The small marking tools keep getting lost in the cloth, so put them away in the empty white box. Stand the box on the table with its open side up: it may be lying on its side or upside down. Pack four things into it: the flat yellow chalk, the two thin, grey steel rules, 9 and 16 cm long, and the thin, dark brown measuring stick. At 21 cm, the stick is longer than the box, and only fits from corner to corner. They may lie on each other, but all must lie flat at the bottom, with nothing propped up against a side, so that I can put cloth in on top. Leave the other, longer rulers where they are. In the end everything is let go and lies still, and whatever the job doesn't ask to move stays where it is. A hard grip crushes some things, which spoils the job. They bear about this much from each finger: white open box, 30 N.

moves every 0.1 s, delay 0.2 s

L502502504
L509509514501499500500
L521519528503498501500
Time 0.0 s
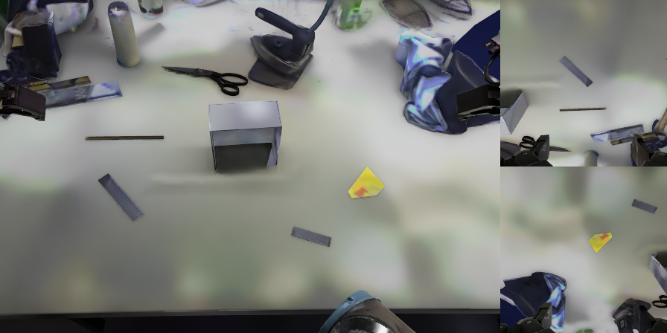C557 R591609346501587549400501500087 L412613345501589545400500503088

L536531544505497501500
L553544557507496501500
L570556565509495500500
L586566567511494499500
L571554550509495499500
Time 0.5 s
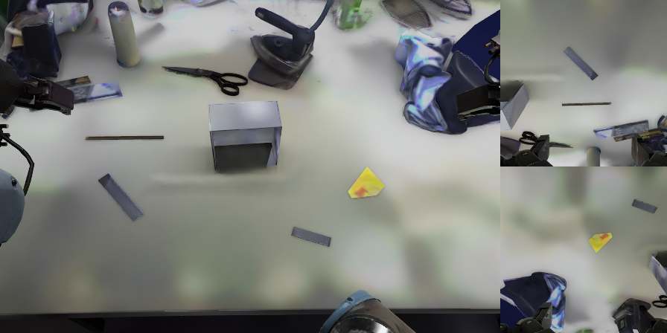C557 R591609346501587549400501500087 L420620354500588548400500500088

L580558544511495497500
L587562536512495496500
L597567529514494494500
L602570520515494492500
L600568508515495491500
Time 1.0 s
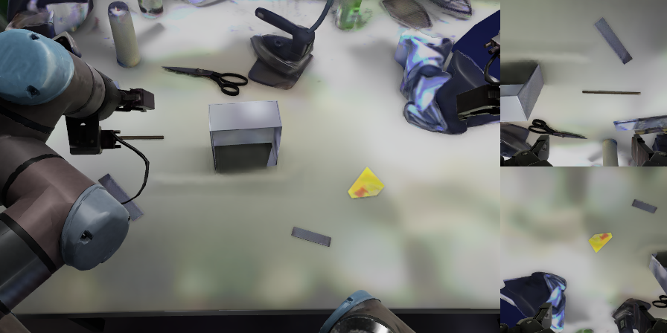C557 R591609346501587549400501500087 L444638370499582557400502495088

L591562498515496490500
L579553491513497490500
L563543488511497491500
L545531488508498492500
L529519491506499495500
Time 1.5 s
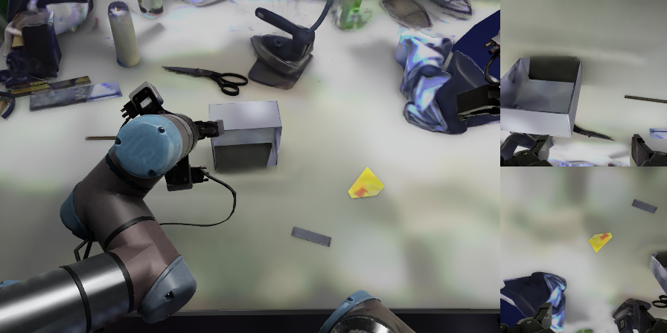C557 R591609346501587549400501500087 L472657372502573568401512491088

L516511494503499497500
L508505497
L504502499
L502501500
hold
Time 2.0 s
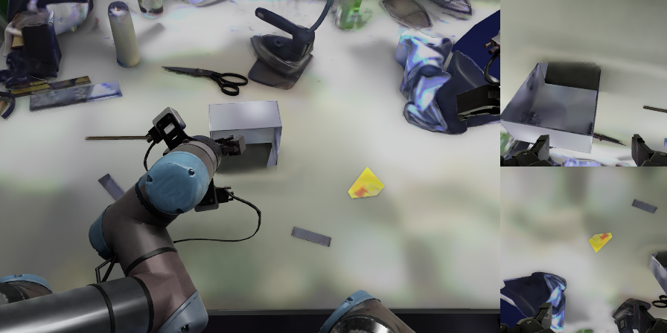C557 R591609346501587549400501500087 L481663369505569572402518490088

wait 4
L501503503
L503511510
L506524522
L506540535500501500500
L505556546
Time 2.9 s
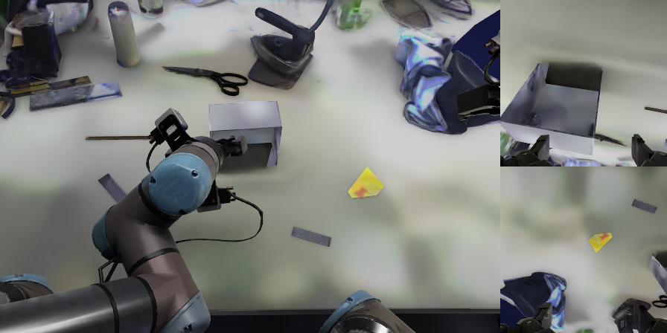C557 R591609346501587549400501500087 L482664370505569573402518490088

L501569553500502500500
L495577554
L489579551
L485573544500502500500
L485559533
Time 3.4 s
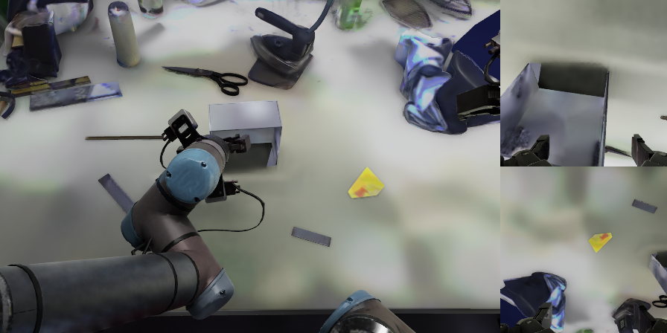C557 R591609346501587549400501500087 L483681383506569572402518491088

L488540521
L492524512
L495512506
L497506503
L498503502
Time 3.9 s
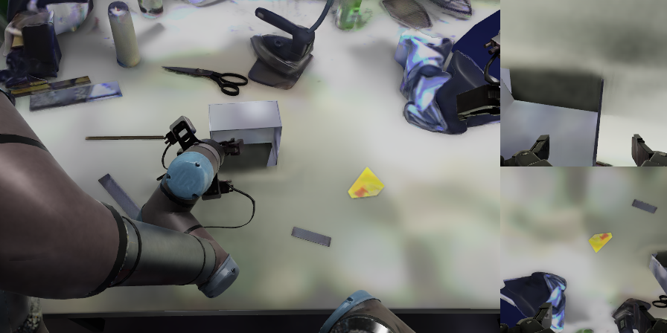C557 R591609346501587549400501500087 L480697392507569572402518493088

hold
hold
hold
hold
hold
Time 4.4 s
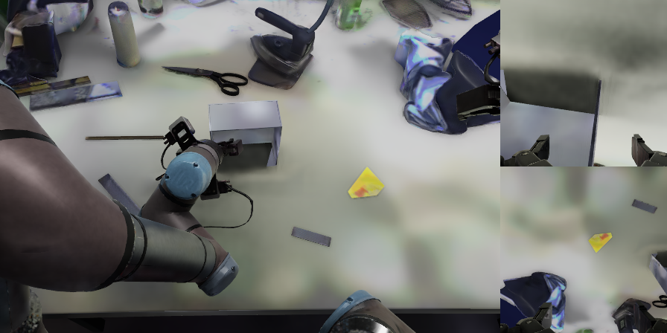C557 R591609346501587549400501500087 L479698393507569572402518493088

L501499499500500500460
L501499499500500500460
L501499499500500500460
hold
L500500500500500500460
L500500500500500500460
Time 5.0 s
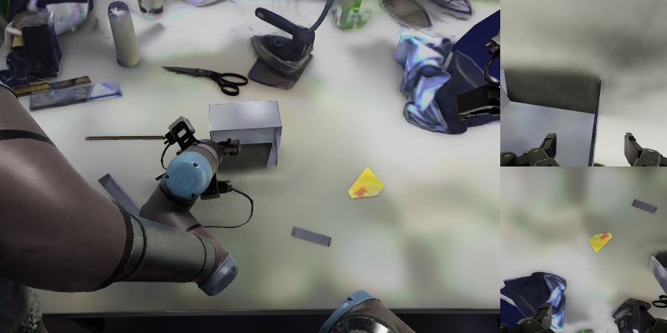C557 R591609346501587549400501500087 L480698393507569572402518493068

L500500500500500500460
L500500500500500500460
L500500500500500500469
L500500500500500500483
L500497500
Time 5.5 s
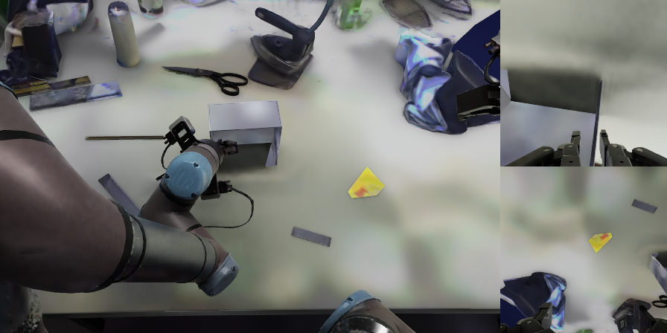C557 R591609346501587549400501500087 L480698393507569572402518493017

L500493500
L499488496492502499500
L499485493484503498500
L498484490477504497500
L497485488472505497500
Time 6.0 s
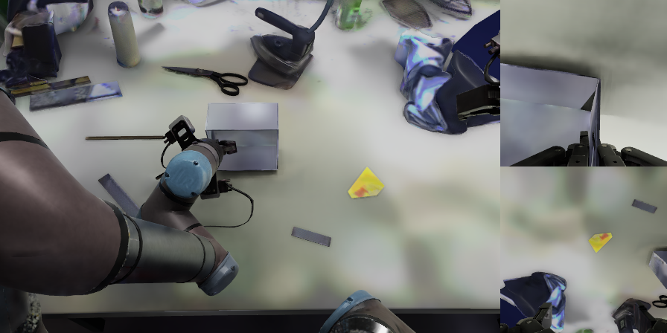C557 R591609346501587549400501500087 L480696392507570571402518493007

L496487486469505496500
L496489485468506496500
L496491487472505497500
L497493489477504497500
L498494492482503498500
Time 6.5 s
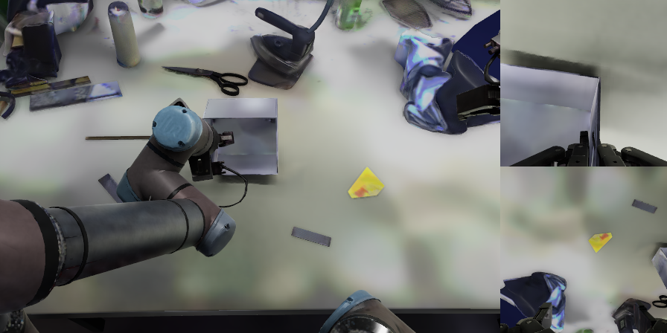C557 R591609346501587549400501500087 L479693389512587548402518493007

L498496494486502498500
L498497495488502498500
L498497496489502499500
L499498497491502499500
L499498498494501499500
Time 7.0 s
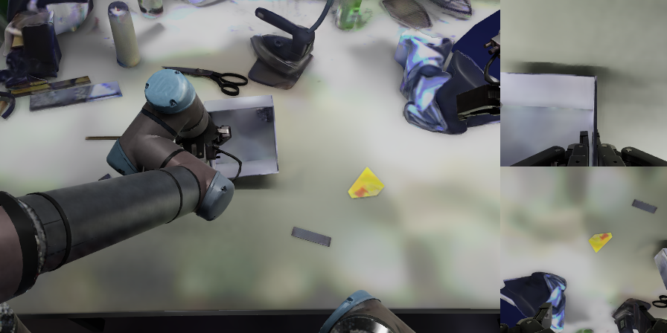C557 R591609346501587549400501500087 L478692386515594530402518493007

L500499499496501499500
hold
hold
hold
hold
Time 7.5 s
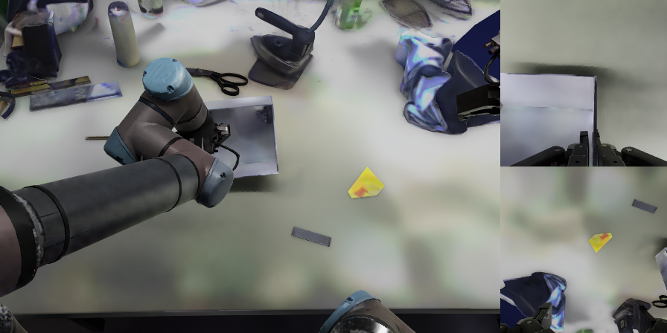C557 R591609346501587549400501500087 L478691385516596524402518493007

hold
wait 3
L499500497493501500500
L498500494485503499500
L497501491477504498500
L497502489472505497500
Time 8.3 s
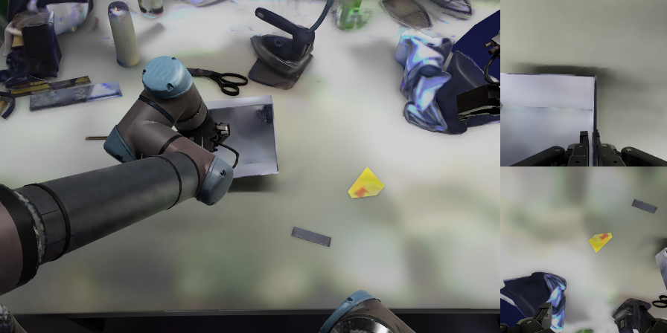C557 R591609346501587549400501500087 L478691386516596522402518493007

L497503488469506497500
L496504488467506497500
L496505488467506497500
L496506488466506496500
L496508489466506496500
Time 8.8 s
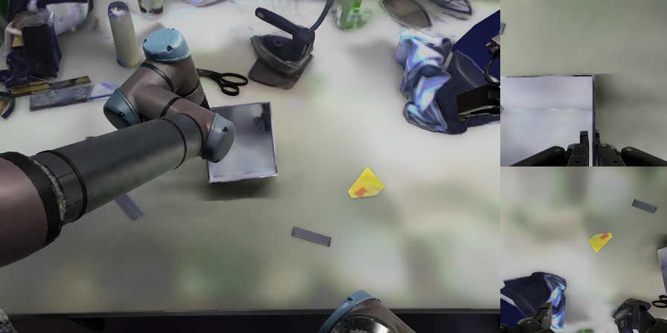C557 R591609346501587549400501500087 L477692383518598494402518493007

L496509489466506496500
L496511490466506496500
L496512490467506497500
L496513491467506497500
L495514492467506497500
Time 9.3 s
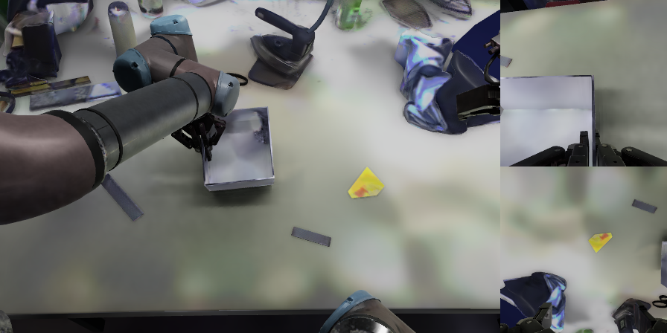C557 R591609346501587549400501500087 L476695379519589459402518493007

L496515494474504500500
L497515496482502503500
L498513497489501507500
L498511498494500510500
L499508499497500509500
